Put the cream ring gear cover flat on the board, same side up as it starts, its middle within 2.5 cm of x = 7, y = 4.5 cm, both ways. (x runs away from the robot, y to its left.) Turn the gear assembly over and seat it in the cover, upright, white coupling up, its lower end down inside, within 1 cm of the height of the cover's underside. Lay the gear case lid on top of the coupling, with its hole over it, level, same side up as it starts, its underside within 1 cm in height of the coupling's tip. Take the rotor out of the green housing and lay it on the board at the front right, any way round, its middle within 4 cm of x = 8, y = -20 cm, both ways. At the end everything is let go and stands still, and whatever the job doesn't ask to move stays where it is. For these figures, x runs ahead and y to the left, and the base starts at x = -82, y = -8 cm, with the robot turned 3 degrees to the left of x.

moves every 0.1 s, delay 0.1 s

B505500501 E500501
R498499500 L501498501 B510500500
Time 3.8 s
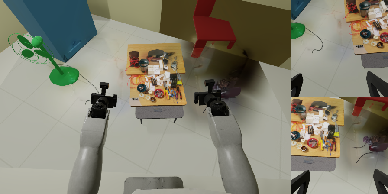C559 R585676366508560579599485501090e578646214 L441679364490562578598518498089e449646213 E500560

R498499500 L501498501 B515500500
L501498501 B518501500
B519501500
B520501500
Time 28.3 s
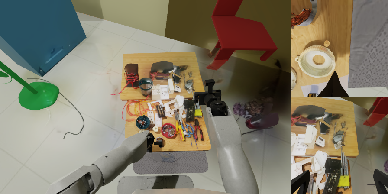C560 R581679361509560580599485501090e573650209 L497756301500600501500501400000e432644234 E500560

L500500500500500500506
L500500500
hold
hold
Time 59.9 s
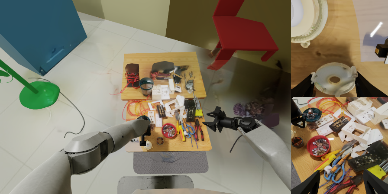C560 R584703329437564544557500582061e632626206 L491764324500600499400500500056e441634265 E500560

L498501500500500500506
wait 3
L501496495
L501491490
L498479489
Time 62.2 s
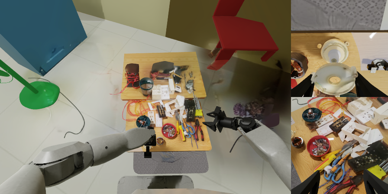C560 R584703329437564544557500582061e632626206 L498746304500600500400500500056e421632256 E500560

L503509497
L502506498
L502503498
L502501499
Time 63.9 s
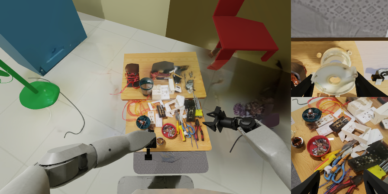C560 R584703329437564544557500582061e632626206 L499752302500600499400500500056e424634255 E500560

L501508499
L500507500
L500504499
L500502500
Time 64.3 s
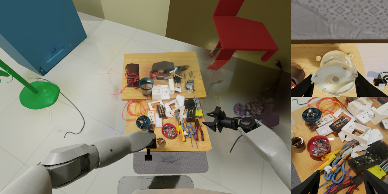C560 R584703329437564544557500582061e632626206 L499754301500600499400500500056e425635255 E500560

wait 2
L500501501
L500501503
L500501503
L500501502
hold
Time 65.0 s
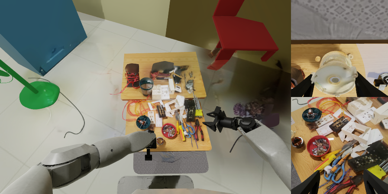C560 R584703329437564544557500582061e632626206 L499754301500600499400500500056e425635255 E500560

hold
L500501501500500500526
L500501501500500500526
L500500501500500500516
hold
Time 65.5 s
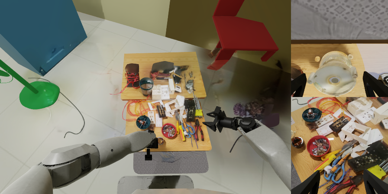C560 R584703329437564544557500582061e632626206 L499755302500600499400500500080e426635255 E500560

hold
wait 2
L500493500
L500485499
L499475505500497500500
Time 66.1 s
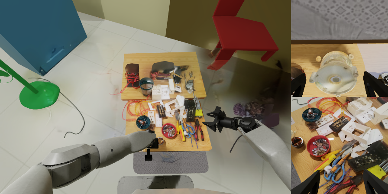C560 R584703329437564544557500582061e632626206 L500753301500600499400500501081e425635255 E500560

L493470513500493500500
L487477529499481499495
L484487540499471499495
L482494543498468499492
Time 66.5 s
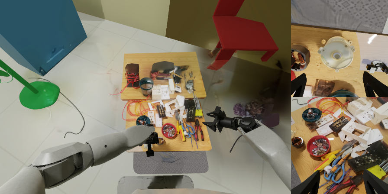C560 R584703329437564544557500582061e632626206 L498743308502600498402502483078e421633256 E500560

L483497540497469499492
L487499536496469499492
L489498537497469499492
L490496539497469498492
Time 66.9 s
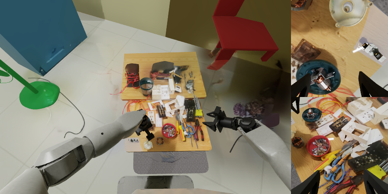C560 R584703329437564544557500582061e632626206 L491740326505600496419502441065e424633258 E500560

L489496539497468498492
L488501535497471499492
L491504530497474499492
L497510519499486499492
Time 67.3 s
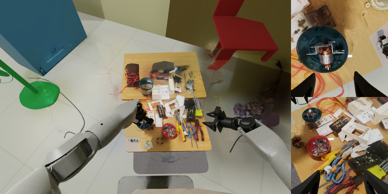C560 R584703329437564544557500582061e632626206 L485740340509599495452500412052e431634261 E500560

L502514509500496500492
L503514501500500500494
L503511500
L501507500
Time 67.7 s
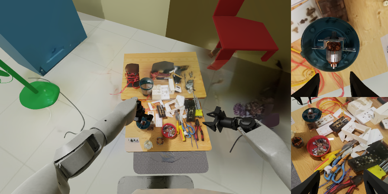C560 R584703329437564544557500582061e632626206 L485744344510599496460500408042e438634264 E500560

L499505500
L500503500
hold
hold
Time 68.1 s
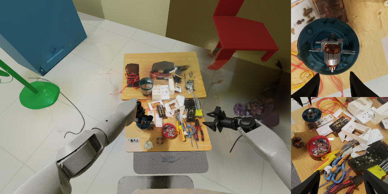C560 R584703329437564544557500582061e632626206 L485745344510599495460499408042e439634264 E500560

hold
L502508502500501500500
L504514503500502500500
L505515503
L506512503
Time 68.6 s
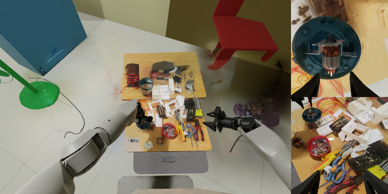C560 R584703329437564544557500582061e632626206 L485749344509599495458499409042e443634265 E500560

L504510503
L501505502
L500504502
L500506502
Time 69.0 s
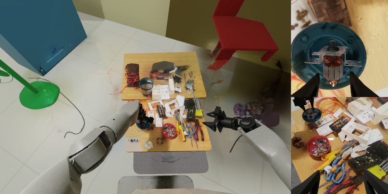C560 R584703329437564544557500582061e632626206 L486753344510599495458499409042e448633267 E500560

L500507502
L502507501
L502506501
L501503502500500500492
